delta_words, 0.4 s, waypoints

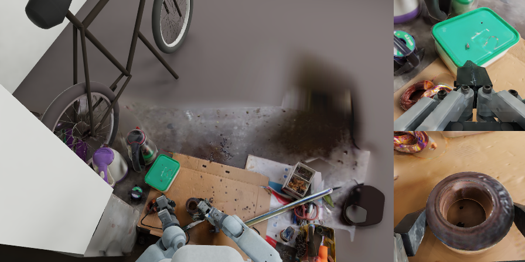R -38 1419 310, -64 61 46, 59 0 81, 85. L -188 1279 337, -28 57 77, 89 -14 43, 0. Camera 1439, -1 88 48, 100 1 0

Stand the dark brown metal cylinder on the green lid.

R left 83 up 86 away 105 ccw 4 tipleft 1 close 41 L right 0 tipaway 0
